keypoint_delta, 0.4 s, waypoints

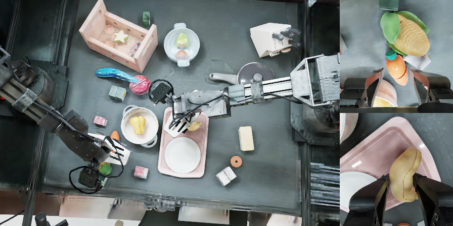R 57 900 162, 0 100 0, 64 0 76, 30. L -168 912 90, 5 99 13, -93 0 37, 47. Camera 939, 1 98 21, 100 -1 0

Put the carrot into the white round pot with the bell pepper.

R500513499506501505498500494 L498511503501498501493500506
